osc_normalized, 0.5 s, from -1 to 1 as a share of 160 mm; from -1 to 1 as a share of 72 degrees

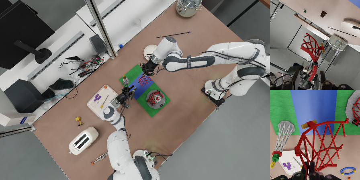R 546 -16 291, -1 57 -82, -100 -1 0, 5. L 528 116 272, 0 -100 -9, 84 5 -54, 33. Camera 409 205 1181, 10 -9 -99, -68 -74 0

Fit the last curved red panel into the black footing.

[0.002, 0.000, 0.003, 0.000, 0.000, 0.000, 0.99, 0.004, 0.000, 0.002, 0.000, 0.000, 0.000, 0.20]
